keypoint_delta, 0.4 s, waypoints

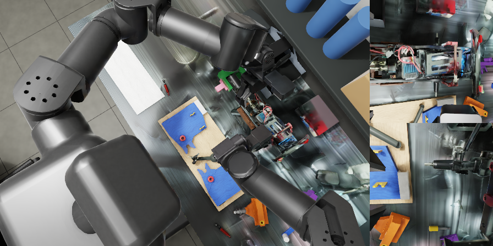R 198 917 13, 34 90 -26, 51 -41 -76, 46. L 236 818 241, 24 90 -36, -83 0 -55, 107. Camera 1026, 0 98 19, 100 0 0

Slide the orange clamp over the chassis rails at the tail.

R476527363518490552475526533 L504499500497502503498502502
